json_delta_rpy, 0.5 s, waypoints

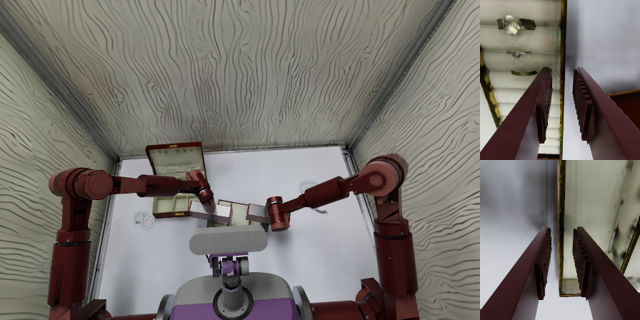R 354 -132 36, 4 4 -100, 23 97 5, 16. L 375 80 35, 0 0 -100, 22 98 0, 15. Camera 52 -20 1142, 48 -2 -87, -6 -100 -1

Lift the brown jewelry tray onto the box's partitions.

{"right": {"position": {"x": 0.0, "y": 0.2, "z": -3.2}, "rotation": {"roll": -0.1, "pitch": 0.0, "yaw": 0.0}, "grip": 0.11}, "left": {"position": {"x": -0.1, "y": -0.1, "z": -0.2}, "rotation": {"roll": 0.0, "pitch": 0.0, "yaw": 0.1}, "grip": 0.10}}
